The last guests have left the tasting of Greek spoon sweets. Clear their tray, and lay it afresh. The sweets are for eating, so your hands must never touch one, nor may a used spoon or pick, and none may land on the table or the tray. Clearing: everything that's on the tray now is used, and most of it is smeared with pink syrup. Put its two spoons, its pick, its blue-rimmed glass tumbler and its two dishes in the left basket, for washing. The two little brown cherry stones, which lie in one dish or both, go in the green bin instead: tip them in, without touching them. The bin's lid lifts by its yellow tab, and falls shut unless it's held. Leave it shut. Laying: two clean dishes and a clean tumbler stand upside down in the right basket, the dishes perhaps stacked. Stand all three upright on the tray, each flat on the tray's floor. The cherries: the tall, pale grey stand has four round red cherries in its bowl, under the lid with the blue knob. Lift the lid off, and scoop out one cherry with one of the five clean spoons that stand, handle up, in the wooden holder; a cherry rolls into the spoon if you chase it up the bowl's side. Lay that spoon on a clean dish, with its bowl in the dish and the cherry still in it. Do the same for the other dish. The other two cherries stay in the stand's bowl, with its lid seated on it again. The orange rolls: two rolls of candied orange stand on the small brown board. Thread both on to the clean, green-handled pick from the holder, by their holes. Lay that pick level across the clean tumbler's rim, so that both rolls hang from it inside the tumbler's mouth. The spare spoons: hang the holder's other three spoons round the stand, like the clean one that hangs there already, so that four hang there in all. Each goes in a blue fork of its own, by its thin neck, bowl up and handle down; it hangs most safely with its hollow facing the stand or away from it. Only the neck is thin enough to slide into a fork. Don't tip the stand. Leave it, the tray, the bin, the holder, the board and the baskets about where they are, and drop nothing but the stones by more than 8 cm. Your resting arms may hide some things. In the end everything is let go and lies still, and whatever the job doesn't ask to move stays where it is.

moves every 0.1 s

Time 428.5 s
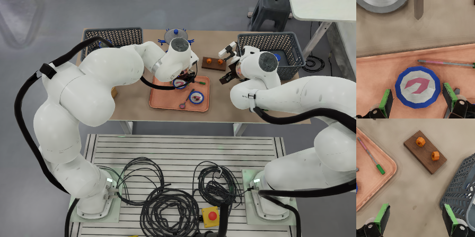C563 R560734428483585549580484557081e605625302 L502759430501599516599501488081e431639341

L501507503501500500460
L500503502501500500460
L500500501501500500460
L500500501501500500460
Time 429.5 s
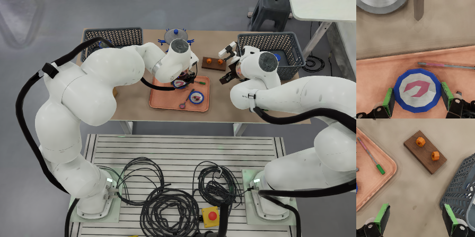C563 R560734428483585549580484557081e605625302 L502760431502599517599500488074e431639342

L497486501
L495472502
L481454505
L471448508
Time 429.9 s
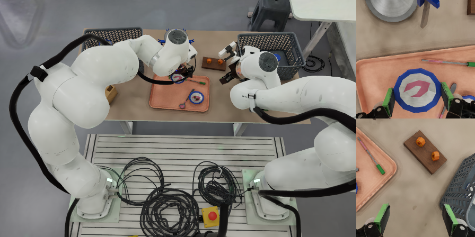C563 R560734428483585549580484557081e605625302 L498747433502599517599500488074e426636338

L461448512
L460451511
L456457512
L451462515
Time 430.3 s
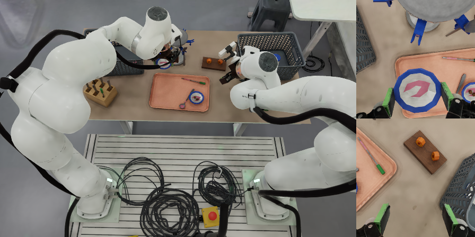C563 R560734428483585549580484557081e605625302 L480727439502599517599500488074e416631331

L444474518
L442483519
L440494519
L439498519
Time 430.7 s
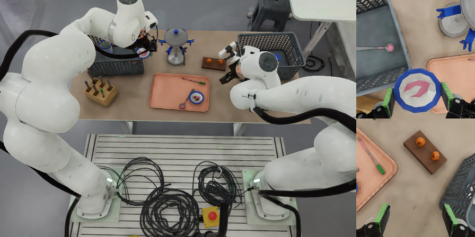C563 R560734428483585549580484557081e605625302 L455721447501599517599501489074e409629328

L439501519
L440502520
L441510519
L442518520
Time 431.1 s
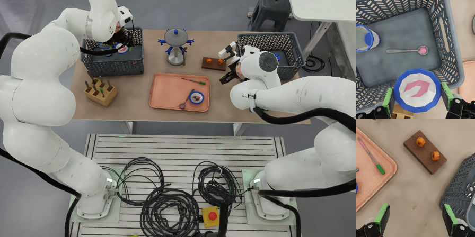C563 R560734428483585549580484557081e605625302 L430723456501599516599500488074e406630331

L446529520
L449535519
L458544515
L463550514
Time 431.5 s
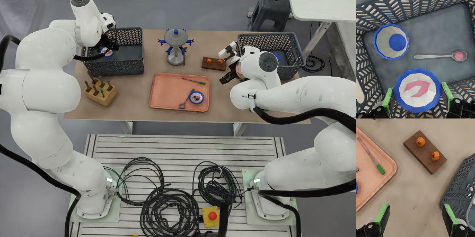C563 R560734428483585549580484557081e605625302 L409739462501599516599500488074e406633339

L482550508
L494547504
L503534500
L501526501
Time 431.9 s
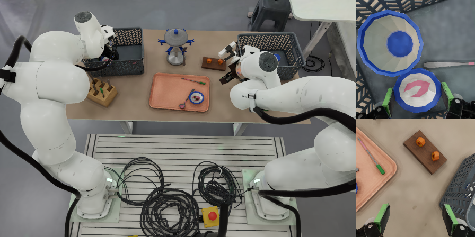C563 R560734428483585549580484557081e605625302 L406756464501599516599501488074e409637348

L499512501501500500514
L500504500501500500508
L501499500501500499508
hold
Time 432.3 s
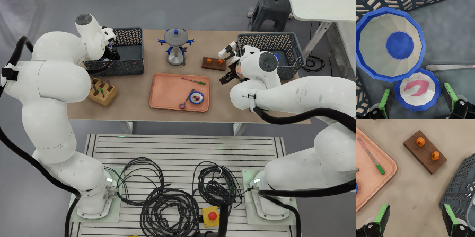C563 R560734428483585549580484557081e605625302 L406758464502598517599500488082e409637349

hold
hold
hold
hold
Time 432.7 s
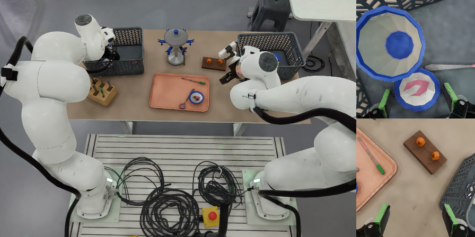C563 R560734428483585549580484557081e605625302 L406758464502598517599500488082e409637349

hold
hold
hold
R504499496499506501460 L500487500
R509499491498512502460 L500474500
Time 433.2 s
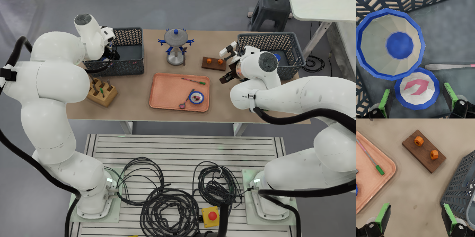C563 R561734427484586549584486552075e604626300 L406755464502598518599500488082e408636347

R516497483497520502460 L501452498499499500500
R520495478497525502467 L502441498
R523495476496528502476 L520442494499493501500
R524496476496530503485 L537451491499488501500
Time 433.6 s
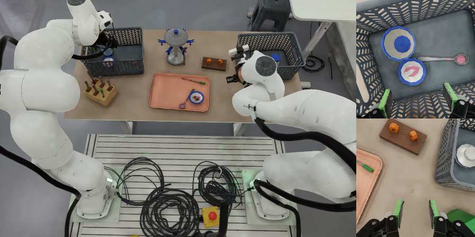C563 R569732419498588548598492519039e600628287 L412732463502598518600499495082e406632338

R524496476496531503494 L555468487499485501500
R523495476496530503500 L558475487499483501500
R523495475495530503500 L559484486499482501500
R524496476495530504500 L562488486500481501500
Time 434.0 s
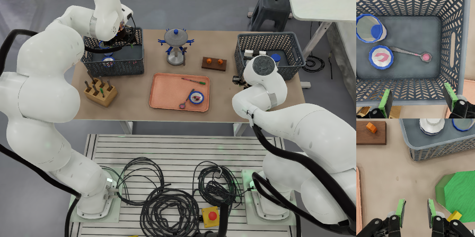C563 R579731409512591539597498474036e595633274 L437723457497599517598499520082e409631333

R523496476496530503500 L563497485500481501500
R523495476496530503500 L563502486500482501500
R523497476496529503500 L563507487499482501500
R522500478495528504500 L562508488499481501500
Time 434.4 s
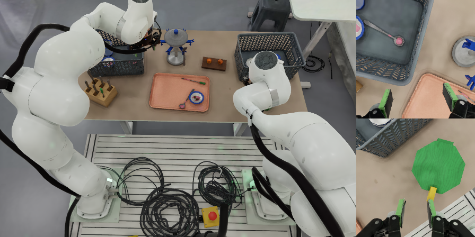C563 R588730399522594526576501435036e590637268 L463724450493599515589500545082e416632335

R518508486497520503500 L562509487500481501500
R513513493498513501500 L563509487500482501500
R506510498500506500500 L563511487500482501500
R502504500 L563511488500482501500
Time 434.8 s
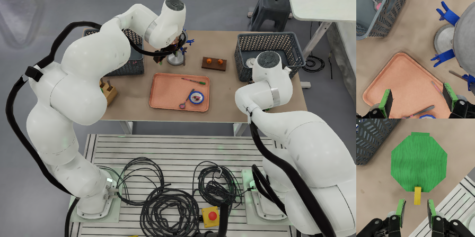C563 R593734396524595520565500424036e587637268 L486728444489599513576500565082e425636340

L562517488500482501460
L561520487499482501460
L559527488499482500460
L558530489500481500463
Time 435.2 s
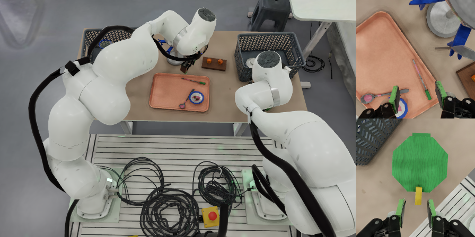C563 R592733396524595520565500424036e587637268 L515738437486599509554500584056e442648347

L552532490500483501472
L548531490500485501481
L531528495499490500491
L516525498500494500500
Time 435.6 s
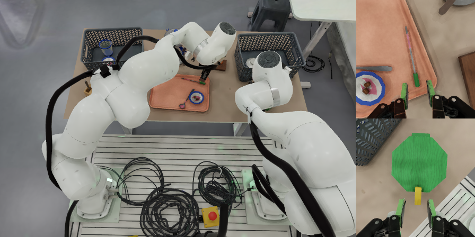C563 R593733396524595520565500424036e587637268 L531751433484598506537500593032e454661351

L503513501500497500500
L502503500
L501498499
hold
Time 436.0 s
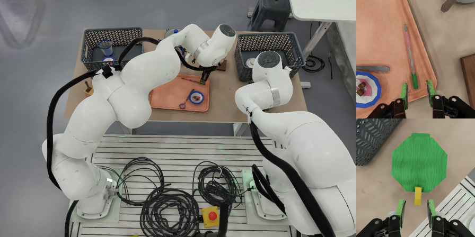C563 R593733396524595520565500424036e587637268 L532753434484598507536500593032e454662352

hold
hold
hold
hold
hold
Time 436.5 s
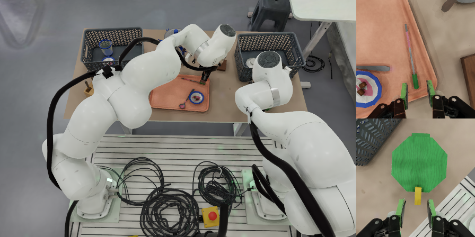C563 R593733396524595520565500424036e587637268 L532753433484598506536500593032e455662352

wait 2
L497508499500497500500
L495516498500495500500
L495521499500496500500
L497518500
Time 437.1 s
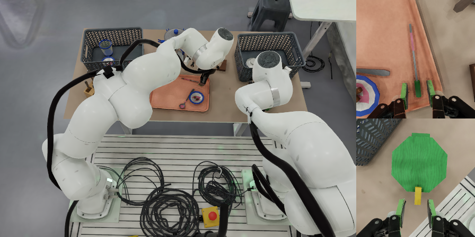C563 R593733396524595520565500424036e587637268 L530759433483598505531501595032e455663352

L499509501500500500468
L500502500500500500468
L500500500500500500471
L500501499500500500480
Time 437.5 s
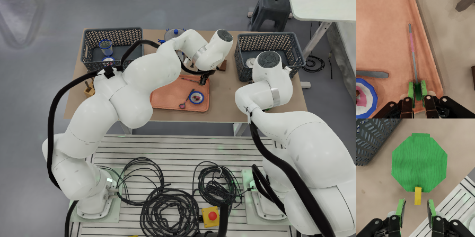C563 R593733396524595520565500424036e587637268 L530760433483598505531500595011e455663352

L500501499500500500490
L500501499500500500491
L500501499500500500492
L496488501500501500492
L493475502
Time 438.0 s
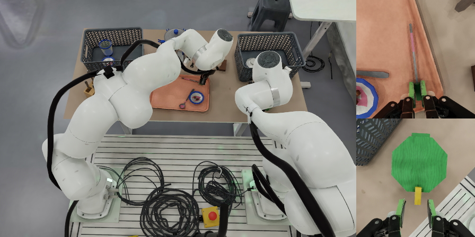C563 R593733396524595520565500424036e587637268 L529758433483598505532500595009e454662352

L476459507500505500492
L462454512500509500492
L450459516500511500492
L449464516500512500492
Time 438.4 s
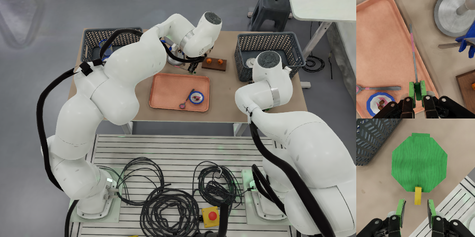C563 R593733396524595520565500424036e587637268 L514741439484598507544501590009e444651349

L448469516500512500492
L447469517501511500492
L444471518501511500492
L444474518500512500492
